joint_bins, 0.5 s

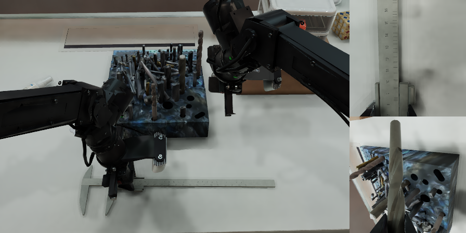R joints 29 108 101 -48 9 114, 449 -101 181, 56 11 -82, -83 4 -55, 16. L joints -28 115 79 -46 15 64, 324 78 14, -3 -30 -95, -100 5 1, 29. Camera -124 13 718, 66 -4 -75, -5 -100 1

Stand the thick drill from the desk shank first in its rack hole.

120 145 166 113 103 191 0 128 128 128 128 128 128 53
